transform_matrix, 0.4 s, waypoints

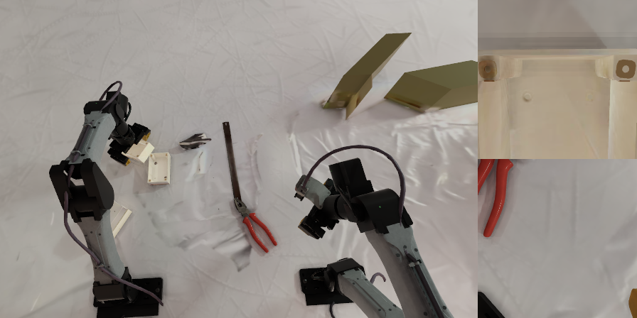R 186 -236 182, 20 26 -94, 79 -62 0, 93. L 464 326 37, -2 1 -100, 86 -51 -2, 93. Camera 42 -28 886, 39 -2 -92, -6 -100 0
right matrix: 0.585 0.785 0.203 0.186 0.740 -0.619 0.262 -0.236 0.331 -0.003 -0.943 0.182; gripper: 0.093
left matrix: 0.511 0.859 -0.020 0.464 0.859 -0.511 0.008 0.326 -0.003 -0.021 -1.000 0.037; gripper: 0.093

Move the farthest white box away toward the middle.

right matrix: 0.584 0.787 0.202 0.187 0.741 -0.618 0.263 -0.236 0.332 -0.003 -0.943 0.182; gripper: 0.094
left matrix: 0.511 0.859 -0.021 0.464 0.860 -0.511 0.007 0.326 -0.005 -0.022 -1.000 0.036; gripper: 0.047
